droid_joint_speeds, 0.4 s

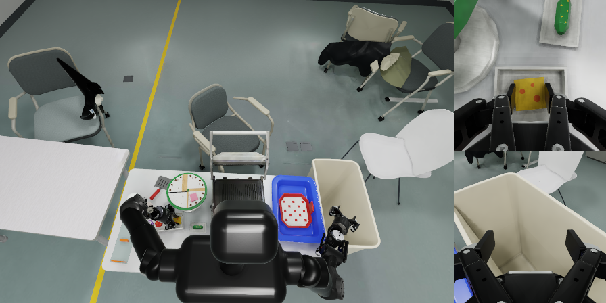R joints -2 -16 105 62 40 -6 11, 374 -610 151, 72 -54 -44, -60 -80 -1, 87. L joints -66 32 54 -56 -68 -27 24, 297 304 25, 9 -45 -89, -98 -19 -1, 40. Camera -135 25 1423, 55 2 -84, 7 -100 2

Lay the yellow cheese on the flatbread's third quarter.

[0.00, 0.00, 0.00, 0.00, 0.00, 0.00, 0.00, 0.00, -0.01, 0.01, 0.00, -0.02, 0.01, 0.01, -0.03, 1.00]
